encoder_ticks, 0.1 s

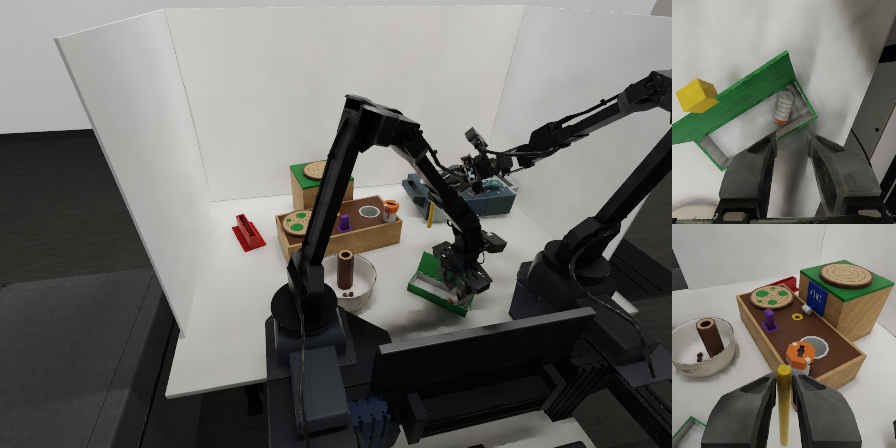R joints 3 -10 55 86 55 -129, 289 -101 233, 31 84 -44, 94 -35 1, 11. L joints -81 18 31 -1 33 -1, 64 -75 69, 2 -15 -99, -98 -19 1, 29. Camera -402 323 664, 79 -17 -59, -21 -98 0
2077,1931,2673,3028,2671,579,11,1129,2255,2396,2042,2421,2031,29

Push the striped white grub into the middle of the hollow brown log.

2077,1931,2673,3028,2671,579,0,1133,2290,2367,2044,2399,2017,28
